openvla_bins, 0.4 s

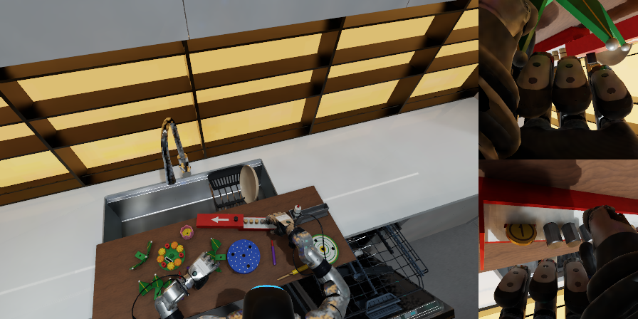R 127 276 1013, -52 56 65, 31 83 -46, 23, tips 13 -88 144, 10 -122 142, 12 -90 92, 28 -90 92, 44 -95 87. L -98 401 932, 27 27 93, 70 -71 0, 4, tips -4 104 130, -7 119 129, 0 97 84, 14 99 85, 28 102 82. Camera 1038, -1 -63 -78

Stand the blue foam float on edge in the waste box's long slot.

116 154 97 183 120 120 96 127 130 129 128 126 129 128 128 128 128 128 128 128 128 128 128 128 128 128 128 128 0 128 128 128 128 128 128 128 128 128 128 128 128 128 128 128
